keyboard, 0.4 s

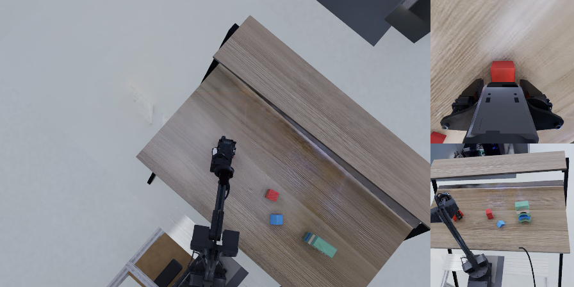R 26 1160 92, 0 100 0, -7 0 100, 55. Camera 1184, 0 99 11, 100 0 0

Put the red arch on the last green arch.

> d2 r5 w2 i1 l1 x55
